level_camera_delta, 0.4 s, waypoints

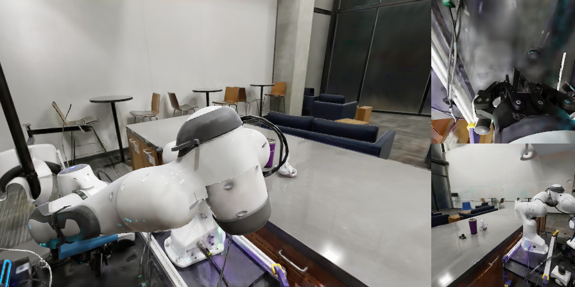R -390 588 507, 0 100 1, -89 0 -45, 36. Camera 618, -1 34 94, 100 2 0

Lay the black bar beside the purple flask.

R494514498499499500501
